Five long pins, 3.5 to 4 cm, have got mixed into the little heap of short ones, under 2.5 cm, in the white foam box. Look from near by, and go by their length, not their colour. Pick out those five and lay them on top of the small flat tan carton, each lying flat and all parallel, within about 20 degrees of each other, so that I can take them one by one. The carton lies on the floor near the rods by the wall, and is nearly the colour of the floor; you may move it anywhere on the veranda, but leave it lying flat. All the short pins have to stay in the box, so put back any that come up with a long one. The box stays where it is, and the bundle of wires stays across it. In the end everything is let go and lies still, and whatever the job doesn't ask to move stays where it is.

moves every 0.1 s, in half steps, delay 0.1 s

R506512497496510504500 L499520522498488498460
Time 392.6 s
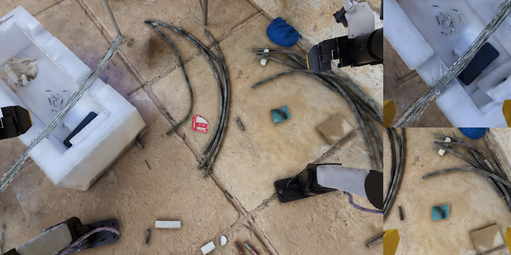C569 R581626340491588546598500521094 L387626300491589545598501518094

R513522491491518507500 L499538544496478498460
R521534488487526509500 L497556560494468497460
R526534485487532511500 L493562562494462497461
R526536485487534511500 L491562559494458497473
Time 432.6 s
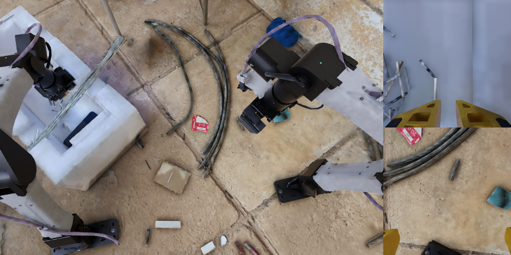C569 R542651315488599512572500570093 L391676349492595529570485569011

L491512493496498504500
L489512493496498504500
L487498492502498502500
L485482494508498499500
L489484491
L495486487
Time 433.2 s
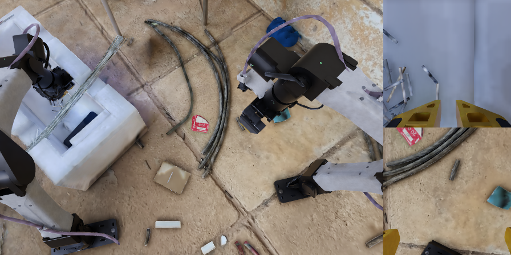C569 R542651315488599512572500570093 L388677349491595530569484571011

L503486494502502500500
L508480503
L509478505506504499500
L509484505504504498500
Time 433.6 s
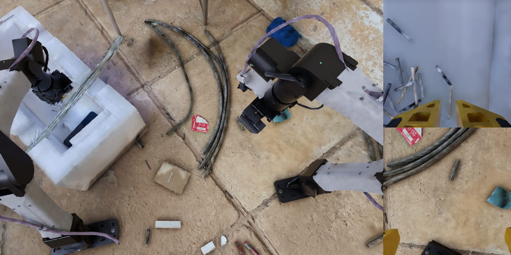C569 R542651315488599512572500570093 L387679348491596528568486572011

L509490505502504498500
L509494505
L509490505
L509482505504504498500
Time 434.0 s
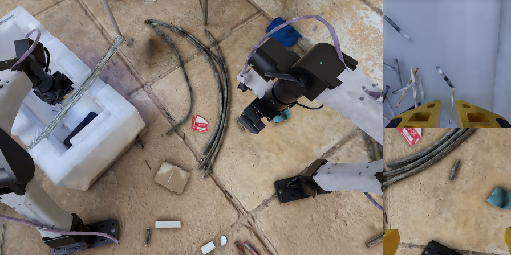C569 R542651315488599512572500570093 L387681347491596526568487572011

L509478505506504499500
L509478505506504499500
L509478505506504499500
L509478505506504499500
L509480505504504498500
L509480505504504498500
L509480505506504499500
L507480505506502499500
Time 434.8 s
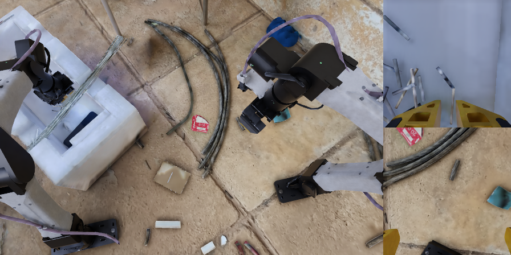C569 R542651315488599512572500570093 L387681347491596526569487572011

L506480505
L504482504
L502486504
L502492502
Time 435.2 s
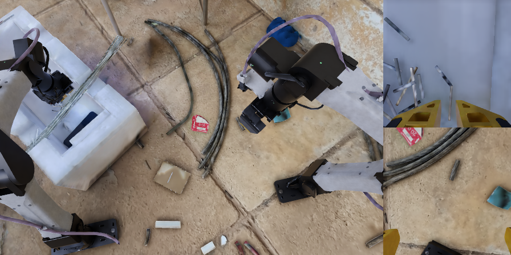C569 R542651315488599512572500570093 L387679348491596528569486571011

L500494502
hold
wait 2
L504500502500502496500
L509502505501502494500
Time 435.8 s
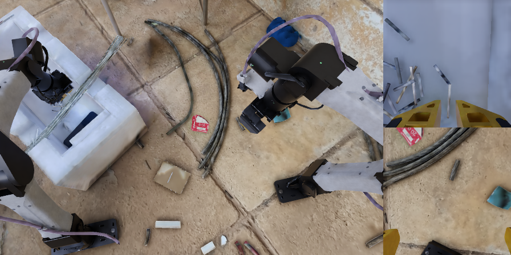C569 R542651315488599512572500570093 L388679348492596528569485571011

L509506505501502494500
L506508503
L502510502498500498500
L502514502
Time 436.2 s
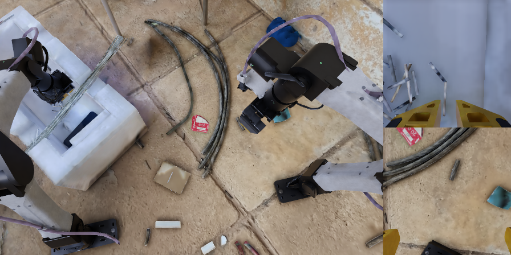C569 R542651315488599512572500570093 L389679348494596529569483570011

L500516502496500500500
L500518500
L500522500494500499500
L500528500492500499500
L500534500492500499500
L500540500490500497500
L500540498490500497500
L500540498490500499500
L500536498490500499500
L498536498490500499500
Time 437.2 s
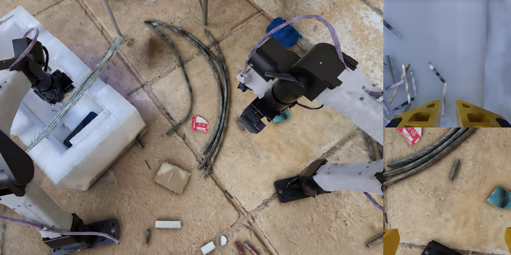C569 R542651315488599512572500570093 L389679348494596528569483570011

L498536498490500499500
L498536498490500499500
L500530498492500499500
L500514498
L500514498
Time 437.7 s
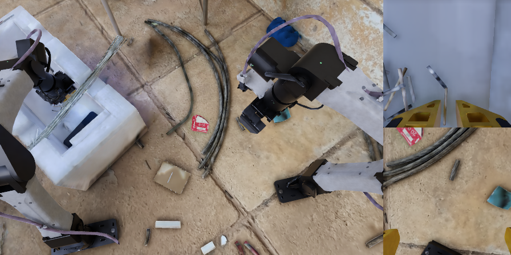C569 R542651315488599512572500570093 L389682348495596526569485571011

L500514496
L500514496
L500514496496500500489
L500512496498500500489
L500510496
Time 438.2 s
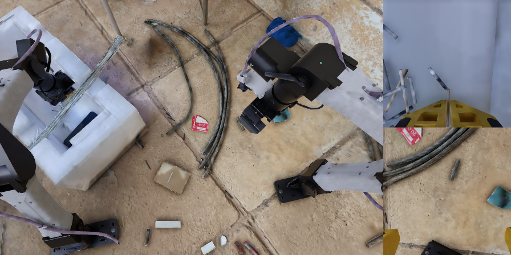C569 R542651315488599512572500570093 L389682348494597526569485571001

L500512496
L502510496
L502510496
L500510496
L500490498502500500500
L500468500508500501500
L500446502514500502500
L502422502520500502500
L502388500528500505500
L502356500536500506500
L507332495540500507500
L515328490540500507500
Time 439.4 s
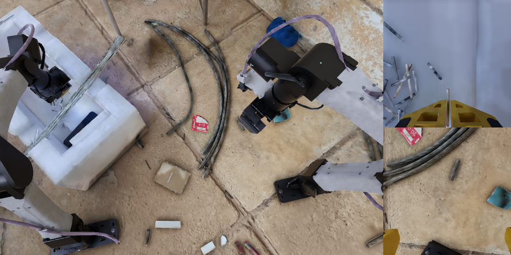C569 R542651315488599512572500570093 L389670349493593535569479569001

L533342476530500505500
L550352468522500505500
L539382480520498502500
L517408494520496504500
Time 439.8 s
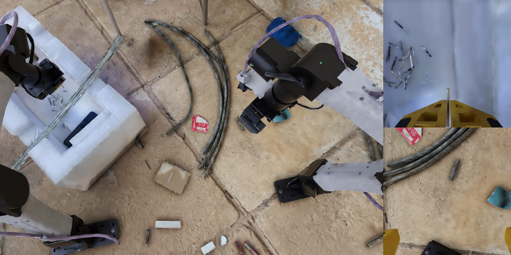C569 R542651315488599512572500570093 L396655345494591540572476566001

L498432496518494504500
L495442493514494504500
L495442493516494504500
L495442493516494504500
